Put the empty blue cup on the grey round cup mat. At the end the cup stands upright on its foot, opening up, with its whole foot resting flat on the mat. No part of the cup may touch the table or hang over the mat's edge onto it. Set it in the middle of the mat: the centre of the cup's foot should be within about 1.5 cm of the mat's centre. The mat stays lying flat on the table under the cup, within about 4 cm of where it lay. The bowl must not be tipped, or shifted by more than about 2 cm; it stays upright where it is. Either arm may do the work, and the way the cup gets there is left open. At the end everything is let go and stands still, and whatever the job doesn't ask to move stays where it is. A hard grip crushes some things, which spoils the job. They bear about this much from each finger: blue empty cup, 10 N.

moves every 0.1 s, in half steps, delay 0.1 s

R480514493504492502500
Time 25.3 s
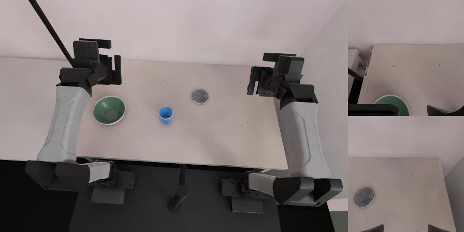C562 R586657364505565575600499495073 L443651371504565576600500495074

R459528489508482503500
R440550476506474506500
R424572469501468508500
R426576471499468508500
R426576471500466506500
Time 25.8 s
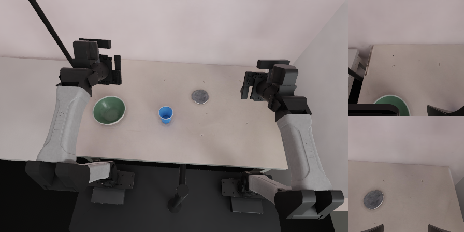C562 R577660363493556582600502507073 L443651371504565576600500495074

R424574471502466506500
R428570471500466506500
R426574469500466504500
R424576471502466504500
R428574469500466502500
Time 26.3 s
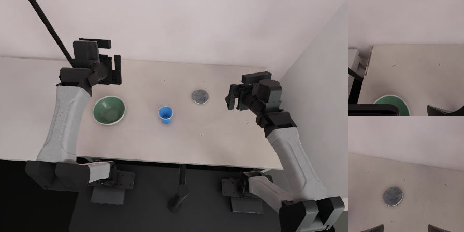C562 R562669360473547584596506528073 L443651371504565576600500495074

R430576469500466502500
R428576471502466502500
R430574469502468502500
R430578467500466502500
R430578469502466502500
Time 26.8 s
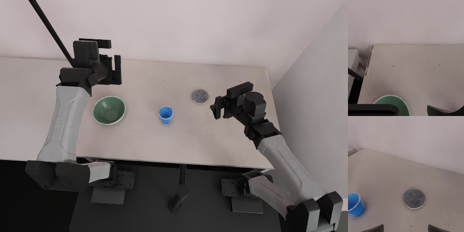C562 R548677357455538580588507547073 L443651371504565576600500495074

R434576468500468500500
R432586466498468498500
R428592469498466498500
R434594468496468496500
R436596466496468496500
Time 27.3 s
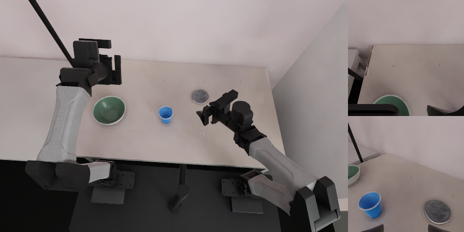C562 R534682355439528574578505563073 L443651371504565576600500495074

R436590468498468496500
R440588466498468494500
R462580468493476492500
R470572470493480492500
R472564474496482494500
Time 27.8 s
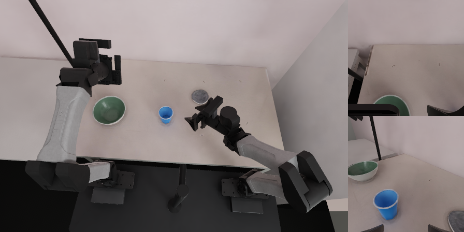C562 R521690353426521563566503575073 L443651371504565576600500495074

R470564472495482492500
R476568472493484490500
R482562473493486492500
R488558475493488492500
R490556475493488492500
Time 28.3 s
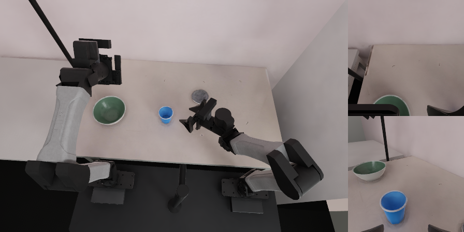C562 R515693353421518558560502580073 L443651371504565576600500495074

R488556473493488492500
R488556475493488490500
R492554474493490490500
R498548476493492490500
R501542478493494492500
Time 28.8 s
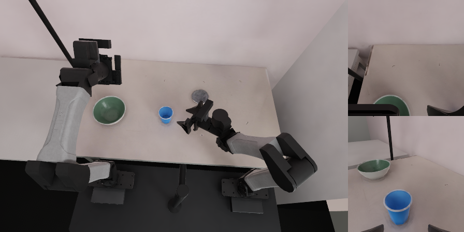C562 R512696352418518555556502583073 L443651371504565576600500495074

R503542478493494492500
R505542480493496492500
R505544478491496491500
R505546478491496491500
R505538484493496492500
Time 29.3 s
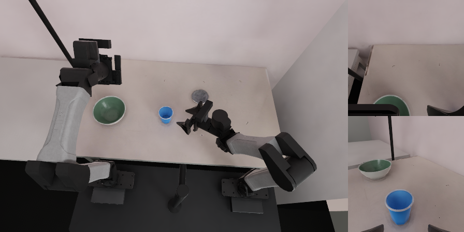C562 R512698351418519554555502583073 L443651371504565576600500495074

R503524490496498494500
R502508496
hold
hold
hold
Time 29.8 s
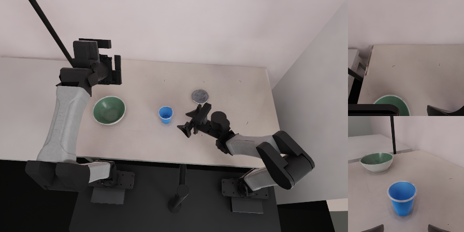C562 R513701349418522553554502584073 L443651371504565576600500495074

R486510505
R475520510
R457534521
R446534534
R437522548502506504500
R433512555504508506500
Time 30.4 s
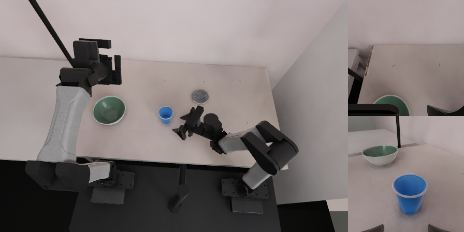C562 R506710349416525549551502586073 L443651371504565576600500495074

R441504554504508506500
R449500549502508506500
R459494545502508506500
R465490540502508506500
R474488532502508506500
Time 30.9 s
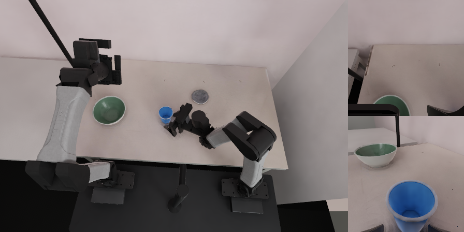C562 R495714355416525549551501586073 L443651371504565576600500495074

R480488527502508506500
R485488523502506506500
R489486523502506506500
R489484521502506506500
R489482521502506506500
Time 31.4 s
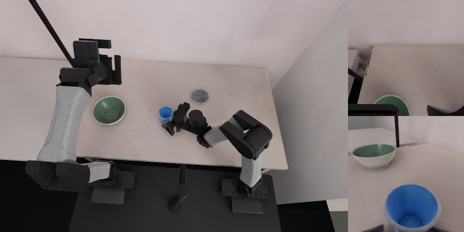C562 R494715356417525549551501586073 L443651371504565576600500495074

R489482521502506506495
R491484521502506506495
R493488516502504504495
R497494510500504502495
R498498504500502502495
R500500502500502500495
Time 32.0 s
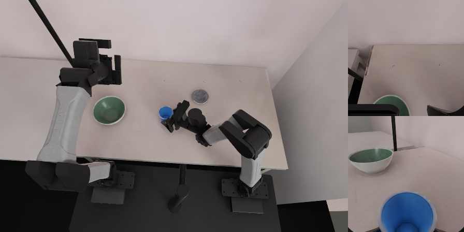C562 R493712359418522552554501584059 L443651371504565576600500495074

R500502500500500500495
R500500500500500500495
R500500498500498500495
R500500498500498500495
R500500498500498500495
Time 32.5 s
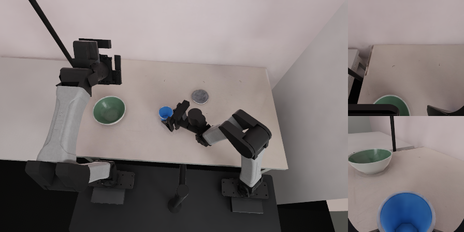C562 R493713359418522552554502584056 L443651371504565576600500495074

R500500498500500500508
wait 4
R498484500502498504500
R496468502504498506500
R496456504507500508500
R496444504509500509500
R496426504509500509500
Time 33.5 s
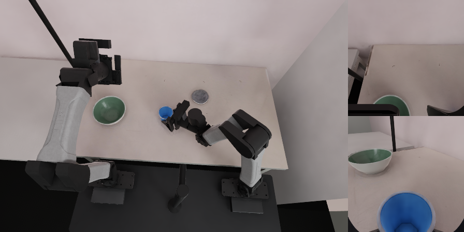C562 R493712359418522552554502584056 L443651371504565576600500495074

R496412504509500507500
R496424504509500507500
R495436508509500509500
R496458504506500506500
R498468502504500504500
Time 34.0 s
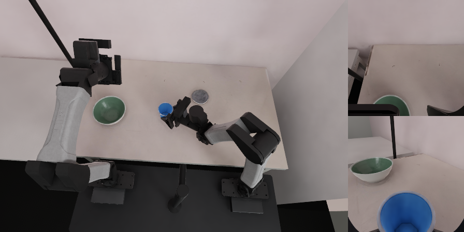C562 R492705360417519553554501584056 L443651371504565576600500495074

R498468504504500506500
R498464504506500506500
R498468504506500506500
R498478504
R500490502
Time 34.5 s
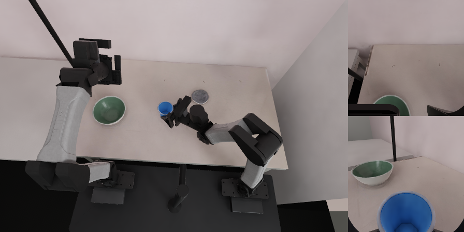C562 R492701360417517553554501584056 L443651371504565576600500495074

hold
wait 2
R519494515500504500500
R538488528498510500500
R557486542498514498500
R570486551498518498500
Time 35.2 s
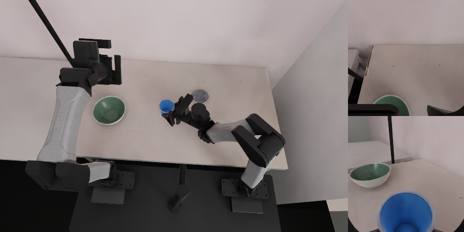C562 R495699362418516555556501583056 L443651371504565576600500495074

R570492551496518498500
R569494549496516498500
R567496550496516498500
R566494552498516498500
R566494552498516498500
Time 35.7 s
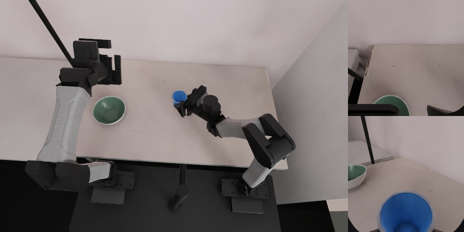C562 R511697375428519567568502573056 L443651371504565576600500495074

R568498552498514498500
R568500552500514498500
R568506552500514498500
R568518552498516496500
R566530552496516494500
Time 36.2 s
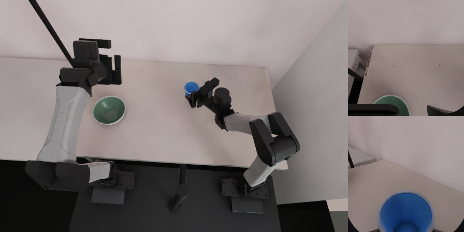C562 R525694386437517576577502564056 L443651371504565576600500495074

R559554546492514495500
R551574539489514493500
R542580529489512493500
R536570524492510495500
R529556520494508494500
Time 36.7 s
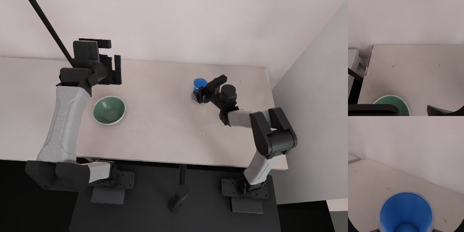C562 R535699393444519581582502557056 L443651371504565576600500495074

R523554515494508494500
R515554509496508494500
R513556507494508494500
R512560503492508495500
R512562501492508495500
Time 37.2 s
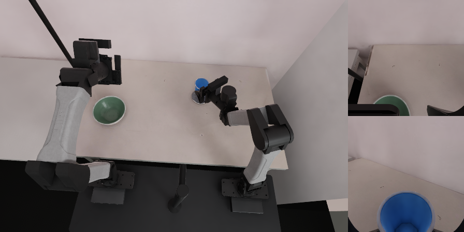C562 R536702395446518582584502555056 L443651371504565576600500495074

R512562499492508495500
R512566497490508495500
R512564495488506495500
R512558493488506495500
R509552491490504495500
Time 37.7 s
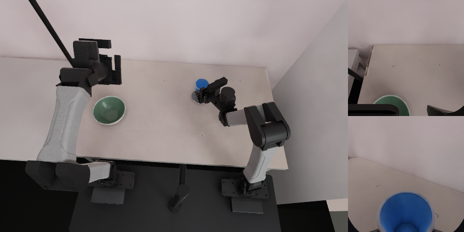C562 R537704397448517584585501553056 L443651371504565576600500495074

R510550493490504495500
R509550491490504495500
R509550491490504495500
R509542491490504497500
R505530492494502496500
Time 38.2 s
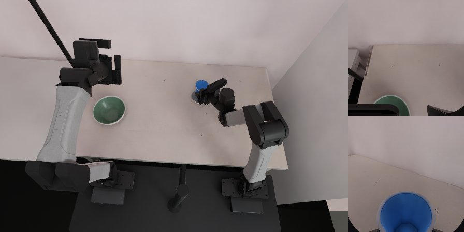C562 R538708396449520584586502551056 L443651371504565576600500495074

R504518494
R502512494
R502504496
hold
hold
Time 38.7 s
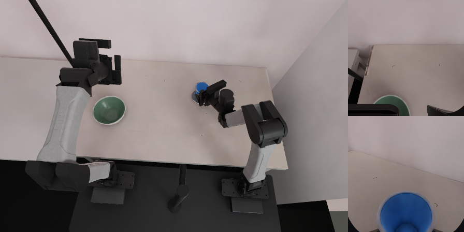C562 R539711396450522584586502551056 L443651371504565576600500495074

R500502498500500500518
R500502498500500500518
R500500500500500500510
R498496502
R498496502
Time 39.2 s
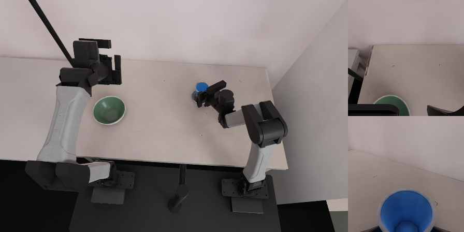C562 R539711395450523584586502551074 L443651371504565576600500495074

R498496502
R498496502
R498496502
R502478498504500502500
R505460492506500504500
R513450479506500504500
R520438469506500504500
R529428452506498504500
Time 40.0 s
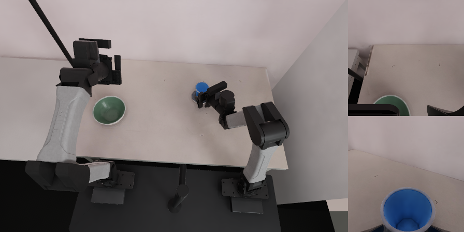C562 R540709392450522584586502551074 L443651371504565576600500495074

R538426441506500502500
R551418422506498502500
R554408410506496502500
R536426437508496503500
R512450471510494503500
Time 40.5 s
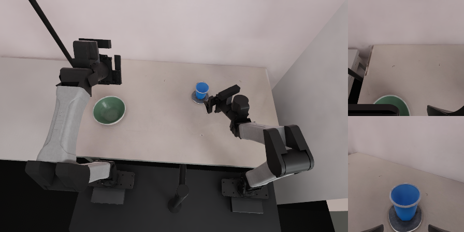C562 R550694378453521585588501548074 L443651371504565576600500495074

R497484488502494502500
R499498490
R499498490
R499494492
R502494494
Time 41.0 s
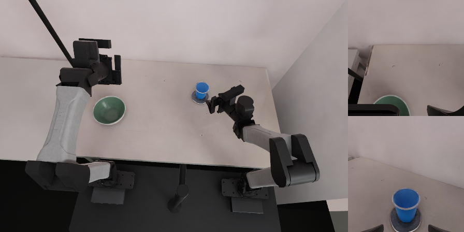C562 R549694377451521585587502550074 L443651371504565576600500495074

R502492496
R500494498
hold
hold
hold
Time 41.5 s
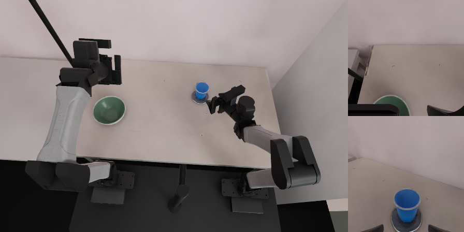C562 R549692377450520584586502551074 L443651371504565576600500495074

hold
hold
hold
hold
hold
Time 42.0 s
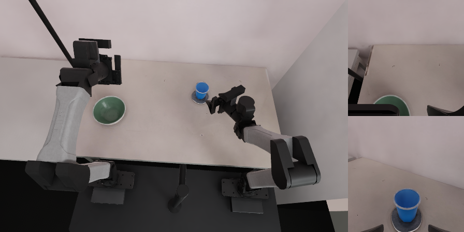C562 R549693377450520584586502551074 L443651371504565576600500495074

hold
hold
hold
hold
hold
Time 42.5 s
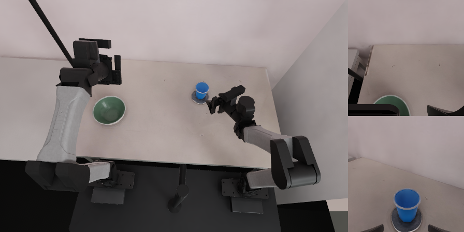C562 R549693377450520584586502551074 L443651371504565576600500495074

done
